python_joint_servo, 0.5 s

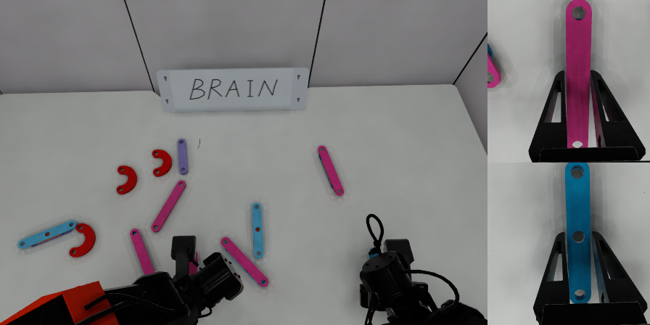R joints 31 85 -21 0 -19 30, 214 -269 29, 53 -1 -85, 0 -100 1, 21. L joints -56 110 -55 22 23 -57, 222 105 26, 46 1 -89, 1 -100 0, 20. Camera 40 -4 847, 48 0 -87, -2 -100 -1
right.servo_j([0.542, 1.479, -0.369, -0.004, -0.328, 0.525])
right.gripper.move(0.021)
left.servo_j([-0.971, 1.913, -0.958, 0.376, 0.403, -0.990])
left.gripper.move(0.020)

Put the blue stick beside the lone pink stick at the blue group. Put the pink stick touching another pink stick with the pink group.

right.servo_j([0.536, 1.510, -0.276, -0.161, -0.321, 0.520])
right.gripper.move(0.036)
left.servo_j([-0.972, 1.934, -0.933, 0.322, 0.403, -0.987])
left.gripper.move(0.035)
